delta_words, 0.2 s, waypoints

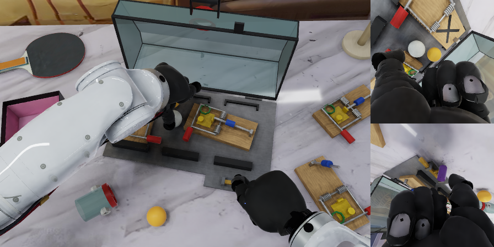R 106 631 179, -17 97 18, 16 21 -97, 36, tips -60 -108 191, -48 -154 203, -50 -116 104, -25 -109 113, -14 -107 107. L -53 616 380, 0 100 0, 34 0 94, 59, tips -36 102 213, -21 167 217, -23 116 122, -2 109 119, 11 106 111. Camera 698, -3 88 48, 100 4 0

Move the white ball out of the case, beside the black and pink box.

R right 0 tipaway 0 open 4t501499500i500500500 L left 3 away 3 cw 1 open 3t500500500i500500500
